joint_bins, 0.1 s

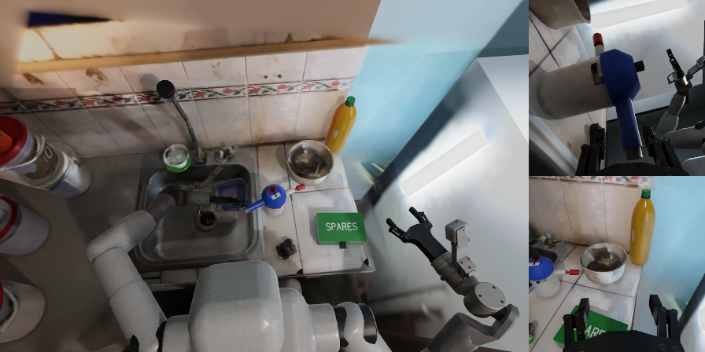R joints -49 29 91 -124 50 45 66, 256 -443 481, 90 33 -28, 34 -94 1, 72. L joints -78 37 113 -66 -119 41 -66, 413 9 277, -18 -98 -4, -24 0 97, 46. Camera 42 -45 1238, 45 -2 -89, -8 -100 -2

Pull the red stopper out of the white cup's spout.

128 128 128 128 128 128 128 255 130 134 120 122 137 119 132 165
